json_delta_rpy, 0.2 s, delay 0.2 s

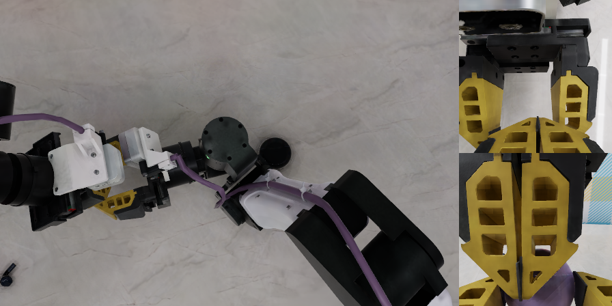R 357 156 91, -18 98 6, 98 18 -2, 49. L 349 146 113, 7 -59 -81, -99 -14 3, 0. Camera 180 -3 780, 28 -3 -96, -10 -100 0

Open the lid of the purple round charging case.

{"right": {"position": {"x": 0.3, "y": 0.3, "z": -0.5}, "rotation": {"roll": -0.4, "pitch": 0.7, "yaw": -0.1}, "grip": 0.08}, "left": {"position": {"x": -1.7, "y": 5.3, "z": 0.1}, "rotation": {"roll": -0.3, "pitch": 0.0, "yaw": -0.4}}}
